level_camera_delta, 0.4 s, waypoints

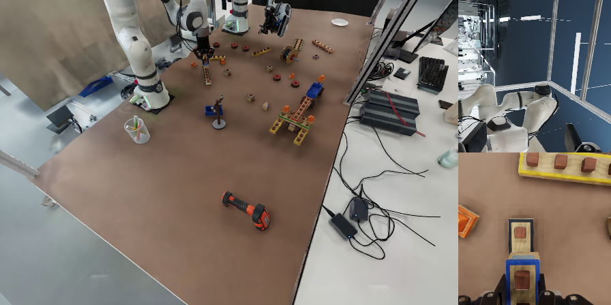R -170 705 1218, 0 100 1, 98 0 19, 32. L 200 492 1326, -55 -48 -68, 30 -88 38, 80. Camera 765, -1 83 56, 100 2 0

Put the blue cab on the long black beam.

R493501501500501500468 L500500500500499500499
